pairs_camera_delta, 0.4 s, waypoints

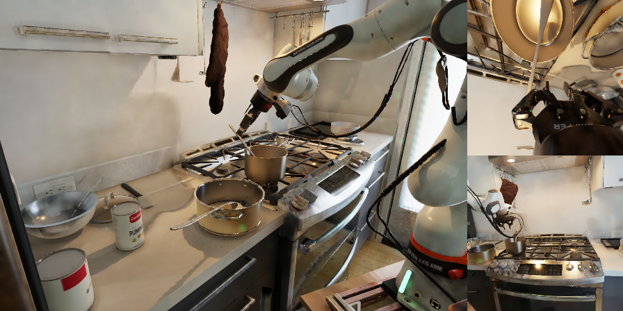R 31 -93 1017, -50 71 50, -35 36 -86, 42. Camera 481, 1 -95 -33

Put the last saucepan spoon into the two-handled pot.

position x=+3 y=-25 z=+74 rotation rx=-2.8 ry=+11.6 rz=+7.2 grip=-1
